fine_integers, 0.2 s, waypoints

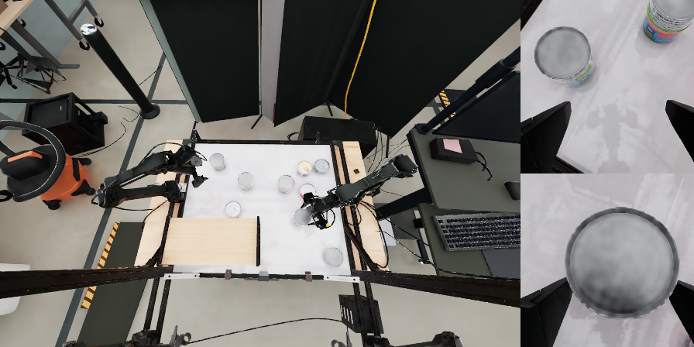R -99 -222 64, -20 49 -85, 93 38 0, 80. L 94 297 151, 25 -43 -86, -87 -49 -1, 79. Camera -305 -3 1023, 41 1 -91, 2 -100 -1
-9897,-22221,6399,-14786,-22016,-4179,7961,9399,29656,15144,24245,-14219,6601,7862

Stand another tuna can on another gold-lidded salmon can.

-9896,-22221,6399,-14786,-22016,-4179,6398,9418,29647,15162,24245,-14209,6613,7980
